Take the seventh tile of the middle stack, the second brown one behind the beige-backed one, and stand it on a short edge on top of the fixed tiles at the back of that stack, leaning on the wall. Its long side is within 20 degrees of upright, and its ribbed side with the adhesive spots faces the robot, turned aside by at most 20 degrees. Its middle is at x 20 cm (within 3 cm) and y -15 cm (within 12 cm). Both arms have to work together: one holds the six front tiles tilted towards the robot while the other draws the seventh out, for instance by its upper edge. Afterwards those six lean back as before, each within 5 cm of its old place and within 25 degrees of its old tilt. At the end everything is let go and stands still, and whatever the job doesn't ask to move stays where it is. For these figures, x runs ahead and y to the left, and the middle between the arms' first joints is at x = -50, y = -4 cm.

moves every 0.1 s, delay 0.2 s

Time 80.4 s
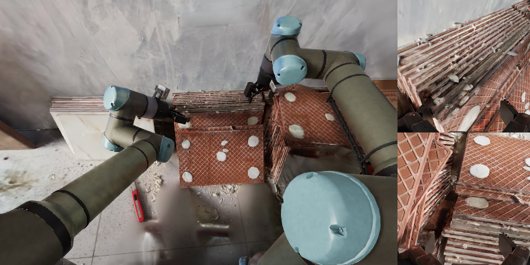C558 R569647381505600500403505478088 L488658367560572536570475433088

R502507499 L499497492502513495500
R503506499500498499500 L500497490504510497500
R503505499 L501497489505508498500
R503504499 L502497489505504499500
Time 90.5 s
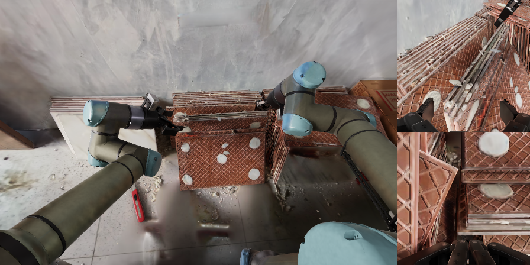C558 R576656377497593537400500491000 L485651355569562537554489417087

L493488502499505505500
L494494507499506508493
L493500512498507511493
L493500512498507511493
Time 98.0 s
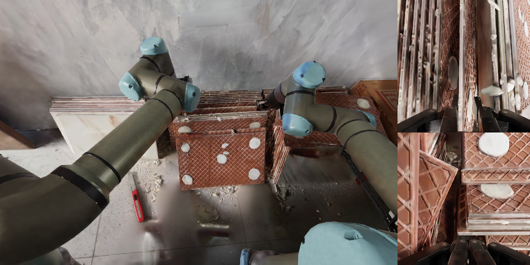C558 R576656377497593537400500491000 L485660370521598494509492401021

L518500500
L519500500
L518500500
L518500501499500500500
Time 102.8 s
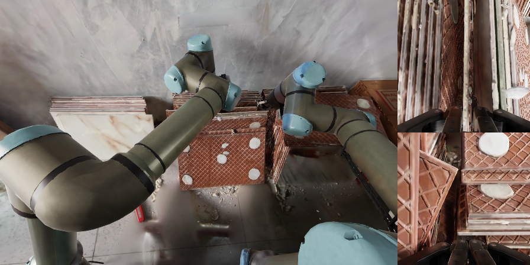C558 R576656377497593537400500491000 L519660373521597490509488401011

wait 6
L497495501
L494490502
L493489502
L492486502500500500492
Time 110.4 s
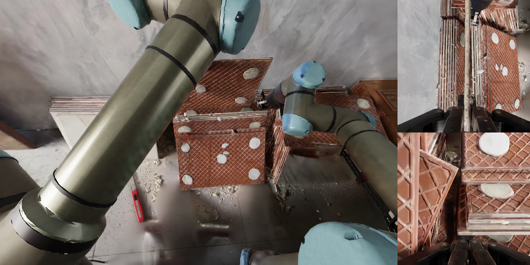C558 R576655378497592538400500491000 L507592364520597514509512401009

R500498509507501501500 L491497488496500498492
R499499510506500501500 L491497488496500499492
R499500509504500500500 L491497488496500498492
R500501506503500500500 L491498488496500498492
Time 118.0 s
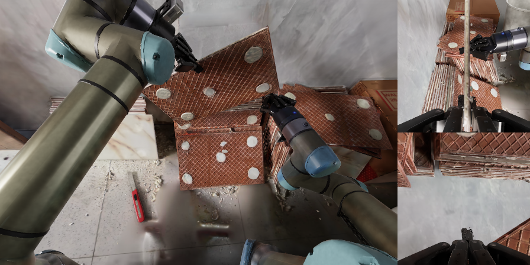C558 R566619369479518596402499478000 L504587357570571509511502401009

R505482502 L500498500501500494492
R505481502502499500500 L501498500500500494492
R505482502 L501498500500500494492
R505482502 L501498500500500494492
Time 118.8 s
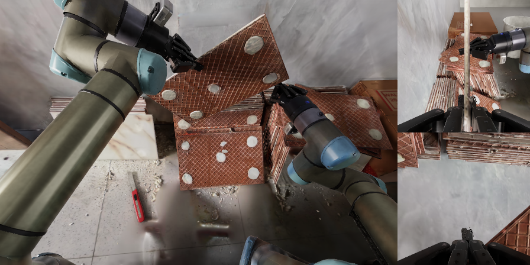C558 R570608370478517596403499478000 L504586357580560511511503401009

R502486503502499500500 L501499502501499496492
R503481503 L501499502500499494492
R502481503 L502499502500499494492
R502481503 L502499502500500494492
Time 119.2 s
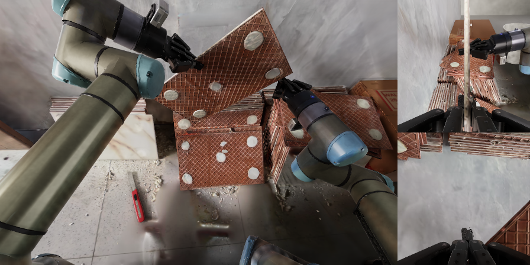C558 R571603371477516596403500477000 L504585358583555512512503401009

R502481504 L502499502501500495492
R502481503 L502499502501500495492
R502482503502499500500 L502499501500500495492
R501482503 L502499502500500495492
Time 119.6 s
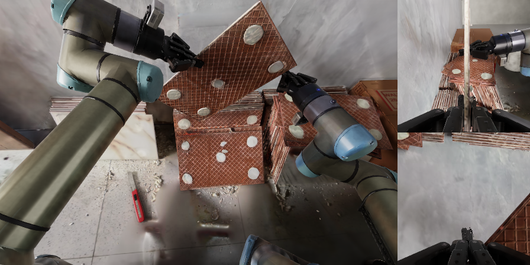C558 R572598373477515596403499477000 L504583358586549513513504401009

R500481503 L501499502500499494492
R500481503 L502500502501499494492
R499481502501499500500 L501500502500500494492
R499481503 L502499502500500495492
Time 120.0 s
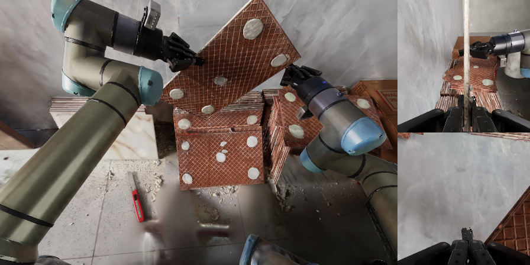C558 R573592374477514596403500476000 L505582359589542514514504401009

R499481503 L502499502500500495492
R500480503501498500500 L502499502501499495492
R499481502 L502500502501500495492
R498482504 L502501504500499495492
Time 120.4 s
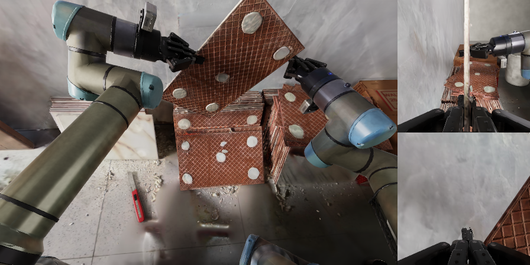C558 R573586376476514596403499476000 L505581360592536515515504401009

R498484507502498499500 L502502506500499495492
R497485510 L502502507501499495492
R496486511501497500500 L502502507501499495492
R496485510 L502501507501499495492
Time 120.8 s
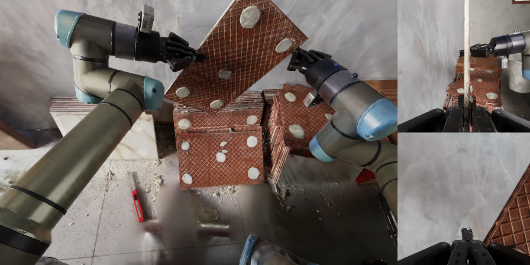C558 R573581378474513596403500474000 L505581362594530517516505401009

R496486510501497500500 L502502507501498495492
R496486510501497500500 L502502508501499496492
R496486510501497500500 L502502508501499496492
R496486511 L502502509501499496492
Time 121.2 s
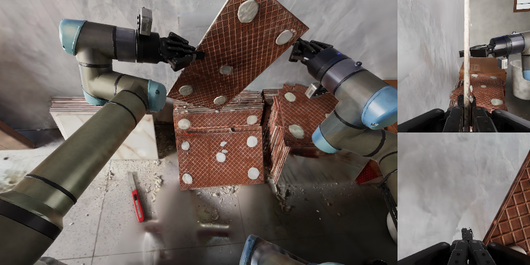C558 R573577382472512595404500472000 L506580364595523519519506402009

R495488512501498500500 L502503510501498495492
R494489513501497500500 L502504511501498495492
R494489512501497500500 L502504512501499495492
R494488512501497500500 L502503511502499496492
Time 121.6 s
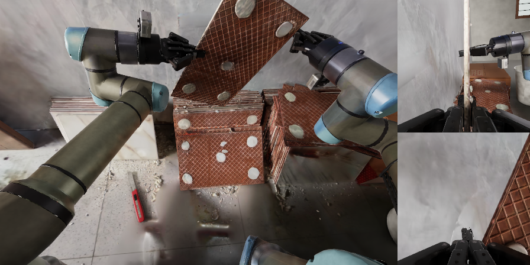C558 R572573386470512595405500470000 L506581368596517522521507402009

R494489511 L502503511501499496492
R494490510501498500500 L503503509501499496492
R494491509 L502504509501499496492
R494492508501497500500 L502503508501499497492
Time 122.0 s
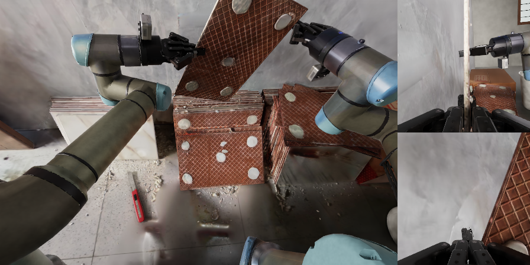C558 R571569391468511594405500468000 L506582372597511524523508403009

R495494505 L502502505
R495495504 L502504505
R495495504 L503506505
R495495505 L503507507500499500492
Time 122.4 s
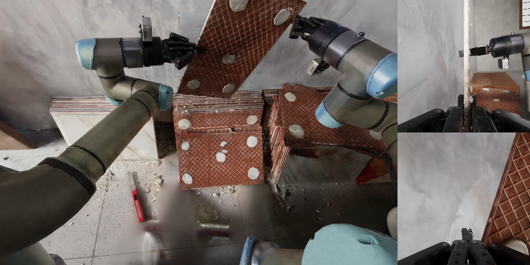C558 R570567394467510594406500466000 L506582374597508525524508403009

R495495504 L503506506
R495496503 L503505505
R495496503501498500500 L503505504
R495496503 L503504504
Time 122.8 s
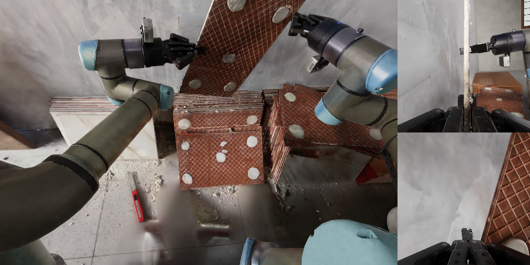C558 R570567396466510594406500466000 L506584376596508526525509404009

R495496502 L503504503
R495496502 L503504503
R495497502 L502504503
R495497502 L502503503
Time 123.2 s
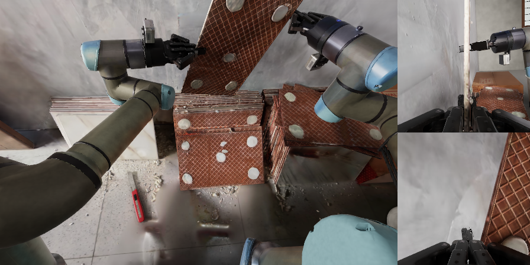C558 R569566397466510593406500465000 L507585377596508526525508404009

R495497501 L502503502500500500492
R495497501 L503502502
R495497501 L503503502
R495497501 L503503502
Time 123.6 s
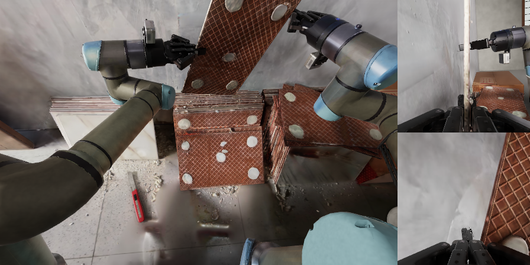C558 R569566398466510593406500465000 L507586378596508526525509404009

R495497500 L503503502
R495497500 L503503502500499500492
R495497501501498500500 L503503502
R495497501 L503503502
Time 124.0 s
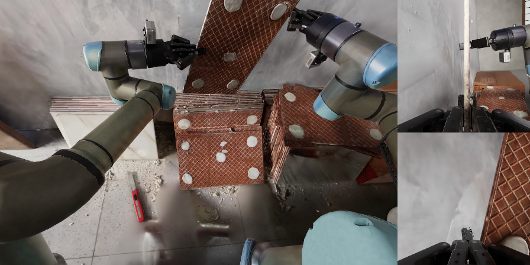C558 R569565399466510593406500466000 L507587379596508526526509404009

R496497501 L503502501
R496497500 L503502501
R496497500 L503502500
R496497500 L503501500
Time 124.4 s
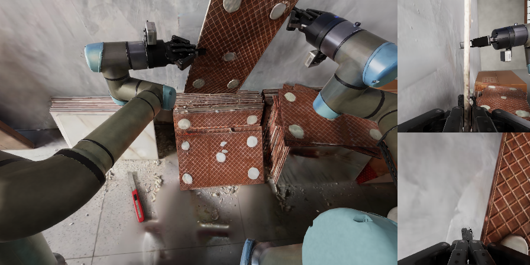C558 R568565400465509593406500465000 L507588380596508528527509404009

R496498499 L503501500
R497498499 L502501500
R497498499 L502501499
R497498499 L502501499
R497498499 L502501499
R496498499 L502501499
R496498499 L502501499
R497498499 L502501499
R497498499 L502501499
R497498499 L502501499
R497498499 L502501499
R497498499 L502501499
R492502498 L497504499
R487505498 L493508499
R483508497 L488510498
R486506498 L492508499
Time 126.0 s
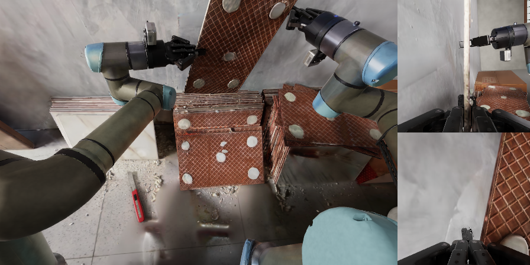C558 R567566400465509593406500465000 L506589380596508527527509404009

R486506498 L492509499
R486507498 L492509499
R483509498 L489511498
R486509498 L490510499
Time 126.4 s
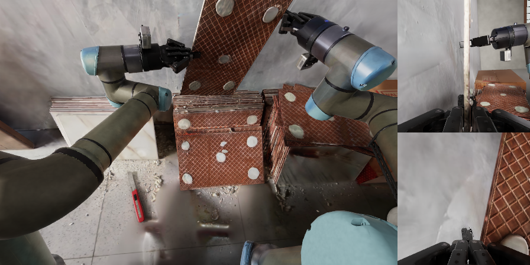C558 R563568399465509593406501465000 L502591380596507527527509404009

R490507499 L489511502498500500492
R494506499 L489512504497500499492
R495505499 L488513505496500499492
R497504499 L493510504497500500492
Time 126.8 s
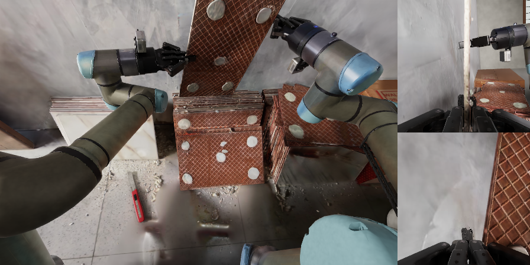C558 R559571399464509593407500464000 L498594380596507527526508404009

R498502497 L494509504496500500492
R500501496 L494509504496500500492
R500500495 L492511504496500500492
R500499495 L493510504497500500492
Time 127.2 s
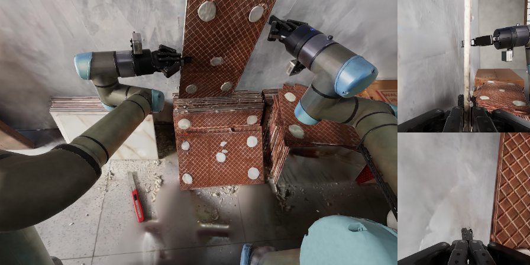C558 R558572398464509593407500464000 L495596381596508527526505404009

R500499496 L495509504
R501498495 L495508504497500500492
R502498494 L496508503497500500492
R502498492 L496508503497500500492
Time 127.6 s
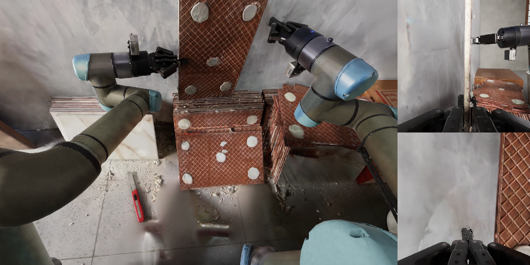C558 R557573397464509593407500464000 L493599382596508526526502404009

R502499493 L497507503
R502498493 L497507503497500500492
R502498494 L497506503
R501498495 L497506502
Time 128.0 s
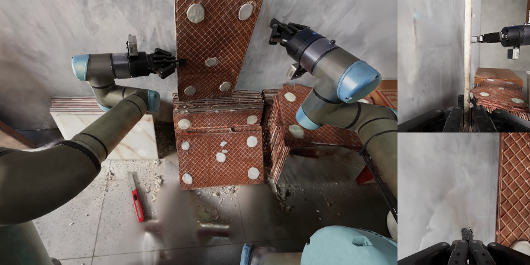C558 R558573395464509593407500464000 L491600382596508526526500404009

R501499496 L498506502
R501499497 L499505502
R501499496 L499504502
R501499496 L499504501498500500492
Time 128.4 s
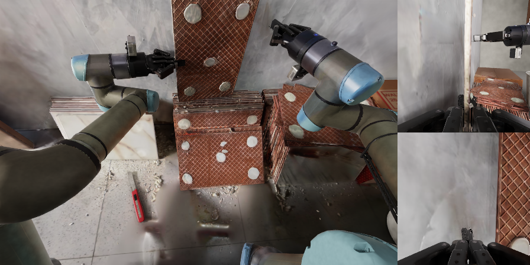C558 R558572393464509593407500464000 L490601383596509526526499404009

R501498496 L499504501
R501498497 L499505501
R501498497 L499504501
R501499496 L499505502
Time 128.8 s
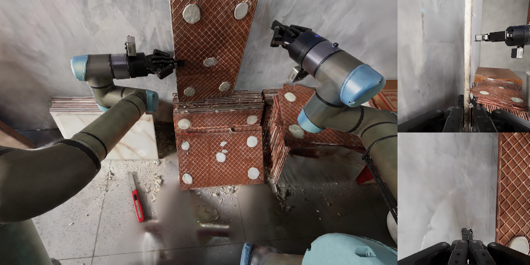C558 R559572392464509593407500464000 L489602383596509526526498404009

R501499496 L499504502
R501499496 L498504502498500500492
R501498497 L499504501
R501498497 L499504501
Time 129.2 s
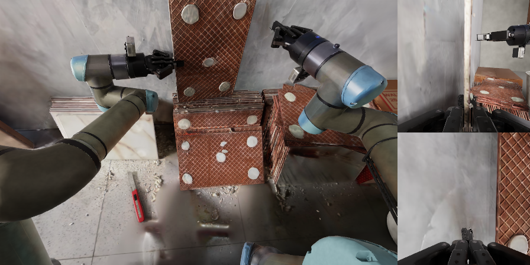C558 R559573391464509593407500464000 L489602383596509526526498404009

R501499497 L499504501
R501499496 L499504501
R501498497 L499504501
R500498498 L500503501
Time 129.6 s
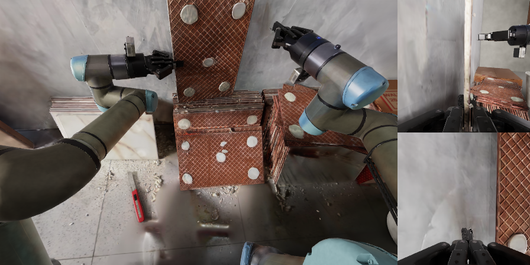C558 R559573390464509593407500464000 L488603384596509526526497404009

L500503501
L500502501
L500502501
L500502501
L500502501
L500502501
L500502501
L500502500
L500502500
L500502500
L500502501
R501500499500500501514 L500502501499498500514
L500502502499496500507
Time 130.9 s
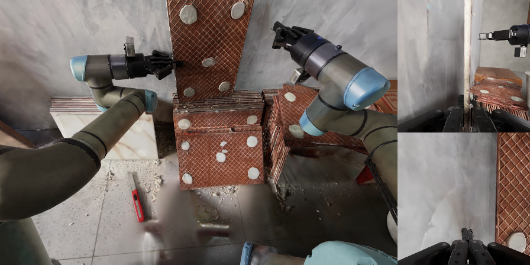C558 R559572390464509593407500464000 L488603384596509526526497404009

R502500497500500500507 L500502503498494500511
R502500497500500500495 L501499503499493500500
R502500495500500500504 L501498503499492500506
R502500495500500500507 L500498504499492501500
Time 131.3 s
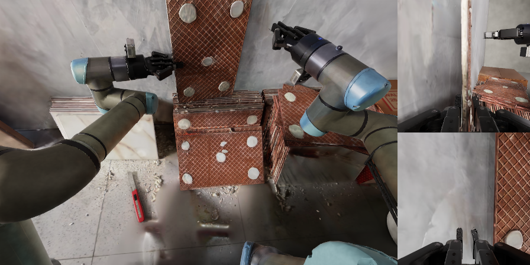C558 R559572389464509593407500464011 L488604385595510531531495405018

R502499494500500500515 L499498502499493501505
R503499494500500500507 L498498501499494501500
R503498494500500500529 L494498497500496500500
R503498495500500500521 L489497496
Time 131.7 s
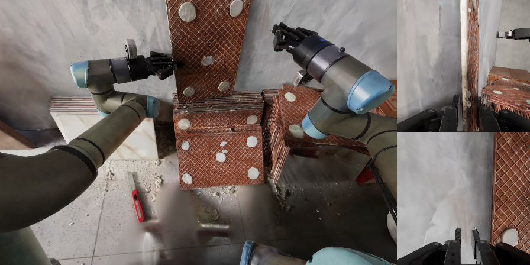C558 R560572387464509593407500464021 L487604386591511539540494409023

R502497495500500500519 L485497494
R502497496500500500507 L484497494
R502497495 L485497493
R503498496 L485497493
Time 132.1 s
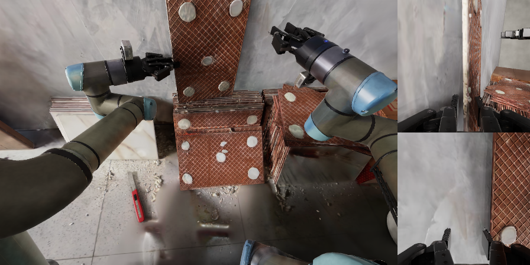C558 R561571385464509593407500464046 L484604385590511542543494410024

R502498495 L485497494
R502499498 L490498496
R501497497500500500524 L493495496500501501540
R502496498500500500524 L496492495499501502540
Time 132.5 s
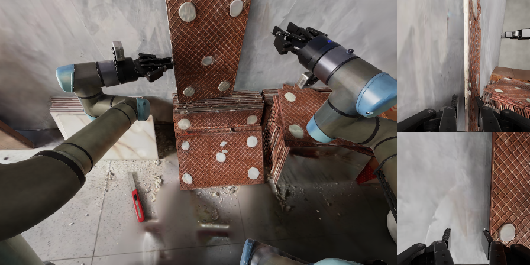C558 R562570384464509593407500464046 L478603383590511542543494410024

R502494497500500500523 L494489494499500502540
R502495497500500500510 L495489494500500502531
R501494497 L495491495500500501519
R501495498 L496492495500500502507
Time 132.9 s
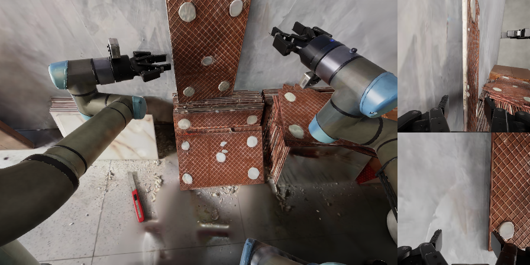C558 R562569383464509593407500463070 L476601382590513541542494410057

R501496498 L497492496
R502496498 L497493496499500502500
R501496498 L497494497
R501497499 L497493497
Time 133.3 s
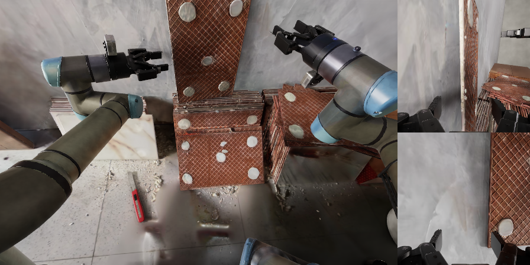C558 R562568382464509593407500463070 L475599381590515541542494410070

R501496499 L497494497
R501497499 L497494497
R501497499 L498495497500500501500
R501497499 L498495497
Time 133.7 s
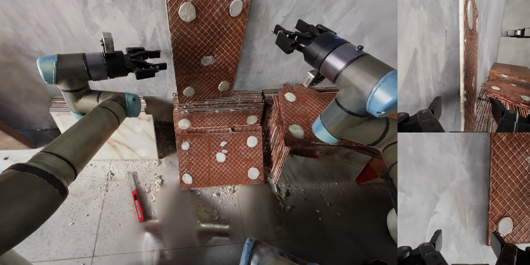C558 R563567381464509593407500463070 L474597380590516541542494410070

R501497499 L498496498
R501497499 L498496498
R500498499 L499497498500500501500
R501498500 L499496497
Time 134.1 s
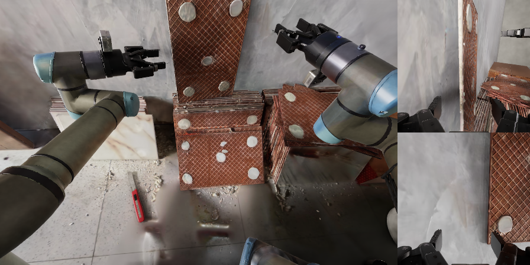C558 R563566381464509593407500463070 L473596379590517541542494410070

R501498500 L499496498
R501498500 L499496498
R501498499 L498496498
R500497499 L498496498500500501500
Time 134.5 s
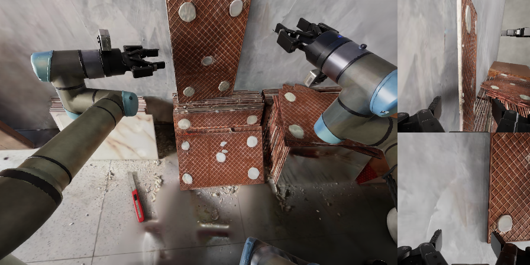C558 R563566381464509593407500463070 L473595379590518540542494410070

R501497499 L498496498
R500498500 L499496498
R501498499 L499495498
L499496498
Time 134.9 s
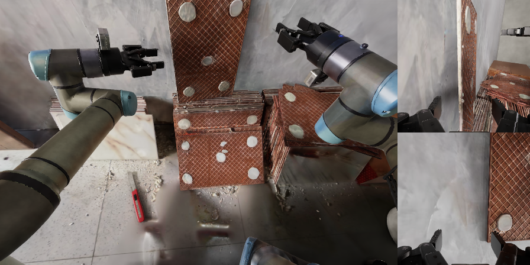C558 R563565380464509593407500463070 L472595378590519540542494410070

L499497499
L500498499
hold
hold
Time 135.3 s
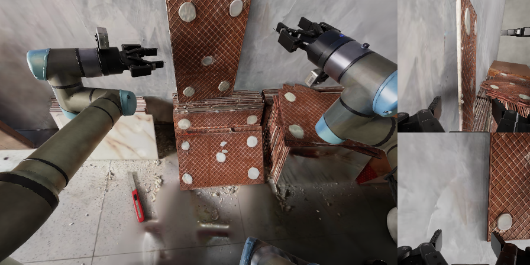C558 R563565380464509593407500463070 L472594378589519540542494410070

hold
hold
hold
hold
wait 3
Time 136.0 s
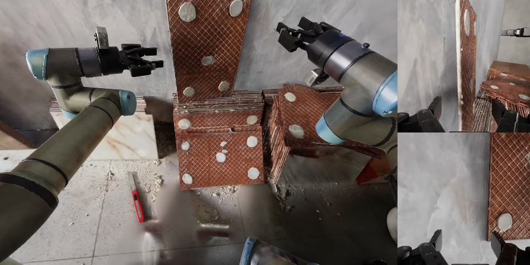C558 R563565380464509593407500463070 L472594378589519541542494410070

hold
hold
hold
hold
